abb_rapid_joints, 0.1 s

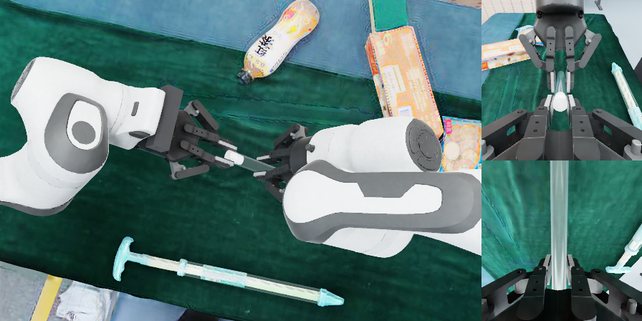R joints -28 58 42 -132 -7 179 48, 451 26 128, -3 57 -82, -100 -4 0, 18. L joints 68 70 -53 -137 4 163 67, 449 98 164, 3 -82 -57, -100 -4 0, 17. Camera 218 11 1105, 23 6 -97, 24 -97 0
T_ROB_R: MoveAbsJ [-28.4,58.1,42.3,-132.0,-6.7,178.9,47.7], vmax, fine, tool0;
T_ROB_R: g_MoveTo 18.4;
T_ROB_L: MoveAbsJ [68.1,70.5,-52.6,-137.2,4.3,163.4,67.4], vmax, fine, tool0;
T_ROB_L: g_MoveTo 17.5;

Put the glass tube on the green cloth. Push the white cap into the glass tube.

T_ROB_R: MoveAbsJ [-28.4,58.3,42.4,-131.9,-6.6,179.0,47.7], vmax, fine, tool0;
T_ROB_R: g_MoveTo 0.2;
T_ROB_L: MoveAbsJ [67.7,70.5,-52.4,-137.2,4.3,163.8,67.3], vmax, fine, tool0;
T_ROB_L: g_MoveTo 4.2;
